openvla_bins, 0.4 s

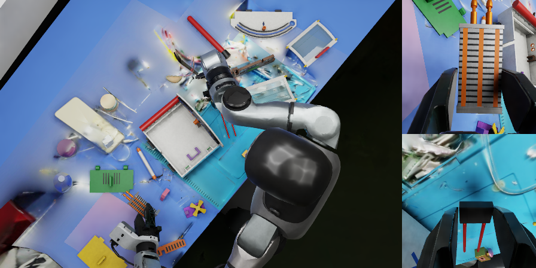R 62 -82 1203, 10 39 91, 95 -30 3, 29. L -149 203 1101, -14 -69 71, 60 -63 -49, 38. Camera 1206, 0 -18 -98

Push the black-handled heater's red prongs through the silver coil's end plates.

128 128 128 128 128 127 0 142 94 121 178 156 118 0
